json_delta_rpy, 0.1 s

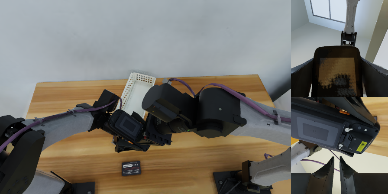R 115 54 249, 25 49 -84, -20 -82 -54, 9. L 132 42 196, -50 -86 -12, 87 -50 -3, 75. Camera -47 72 742, 52 -7 -85, -8 -100 4

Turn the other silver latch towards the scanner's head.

{"right": {"position": {"x": 0.6, "y": 0.0, "z": -0.3}, "rotation": {"roll": 0.4, "pitch": 0.8, "yaw": -1.7}, "grip": 0.09}, "left": {"grip": 0.39}}
